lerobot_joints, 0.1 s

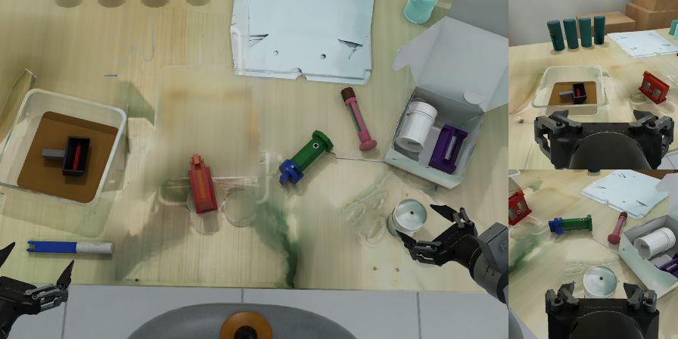R joints -99 34 42 111 32 -28 -29, 399 -301 84, 55 44 -71, 62 -78 0, 79. L joints 114 -81 -73 -136 -14 33 44, 303 331 175, 80 -20 -56, -25 -97 -1, 102. Camera 91 -19 1251, 32 1 -95, 3 -100 0
{"right_j1.pos": -98.8, "right_j2.pos": 33.6, "right_j3.pos": 41.9, "right_j4.pos": 111.4, "right_j5.pos": 32.3, "right_j6.pos": -28.1, "right_j7.pos": -29.5, "right_grip.pos": 77, "left_j1.pos": 114.3, "left_j2.pos": -81.1, "left_j3.pos": -73.3, "left_j4.pos": -136.3, "left_j5.pos": -13.6, "left_j6.pos": 33.1, "left_j7.pos": 44.3, "left_grip.pos": 100}

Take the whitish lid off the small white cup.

{"right_j1.pos": -97.6, "right_j2.pos": 31.6, "right_j3.pos": 39.0, "right_j4.pos": 110.8, "right_j5.pos": 34.4, "right_j6.pos": -26.8, "right_j7.pos": -26.9, "right_grip.pos": 77, "left_j1.pos": 114.3, "left_j2.pos": -81.1, "left_j3.pos": -73.3, "left_j4.pos": -136.3, "left_j5.pos": -13.6, "left_j6.pos": 33.1, "left_j7.pos": 44.3, "left_grip.pos": 100}
